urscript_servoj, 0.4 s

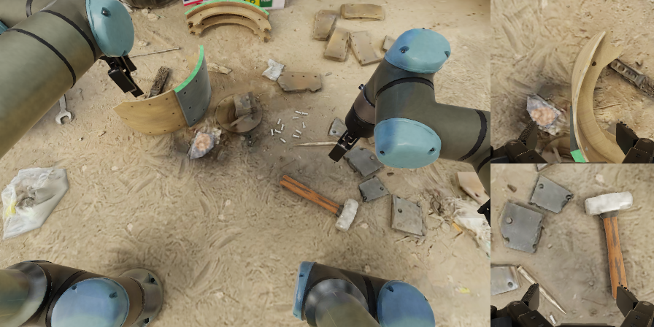R joints 78 -107 124 -109 -91 -60, 375 -253 190, 2 -2 -100, -75 66 -3, 86. L joints 79 -88 98 -105 -99 58, 529 296 261, 5 -16 -99, 93 36 -1, 87. Camera 78 3 745, 41 0 -91, 1 -100 0
servoj([1.3609, -1.8742, 2.1687, -1.9057, -1.5869, -1.0457]) # right
rq_move(4) # right
servoj([1.3763, -1.5297, 1.7099, -1.8315, -1.7234, 1.0151]) # left
rq_move(2) # left

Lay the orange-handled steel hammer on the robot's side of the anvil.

servoj([1.2297, -2.1020, 2.4818, -1.9726, -1.5748, -1.3216]) # right
rq_move(3) # right
rq_move(3) # left
